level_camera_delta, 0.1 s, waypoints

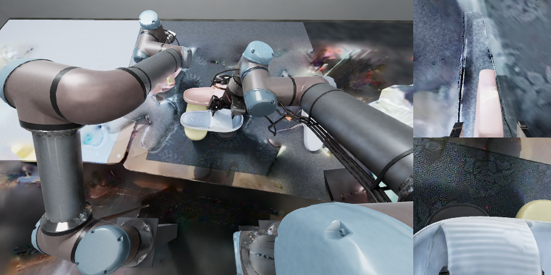R 62 607 398, -25 97 0, -97 -25 2, 78. L -198 678 761, 6 96 27, 85 9 -52, 56. Camera 764, 0 90 44, 100 0 0

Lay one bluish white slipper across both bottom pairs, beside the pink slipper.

R500509499500500499510 L500514501500500500460
